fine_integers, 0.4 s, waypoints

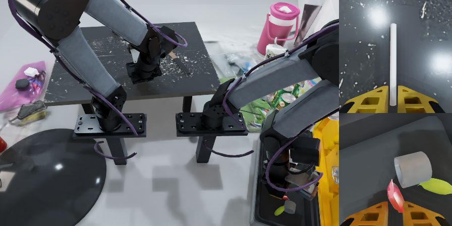R -169 -359 82, -42 -25 -87, -71 69 14, 10. L 197 71 226, 47 23 -85, 38 -92 -4, 5. Camera -417 1 770, 64 -4 -77, -4 -100 2
-16914,-35924,8159,10691,-24087,884,1024,19662,7132,22613,-28425,-5457,-7966,498

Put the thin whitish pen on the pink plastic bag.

-12780,-33512,12745,11574,-24277,282,608,20189,12046,28885,-27056,-9353,-7545,0
